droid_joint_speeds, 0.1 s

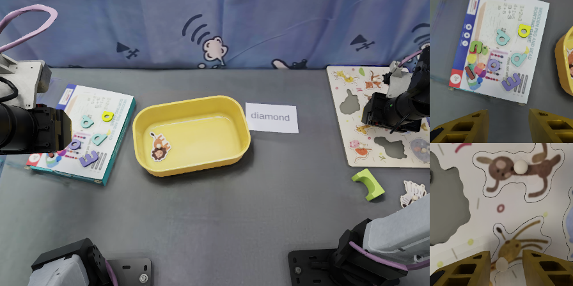R joints -28 97 51 -24 -4 -11, 314 -381 27, 34 -10 -94, -28 -96 0, 25. L joints 17 58 57 -66 7 15, 216 276 187, 42 0 -91, 1 -100 1, 32. Camera -25 33 625, 44 -5 -90, -5 -100 3

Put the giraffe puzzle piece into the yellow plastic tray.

[-0.01, 0.01, 0.00, -0.01, -0.01, 0.00, 0.73, 0.00, 0.00, 0.00, 0.00, 0.00, 0.00, 0.65]
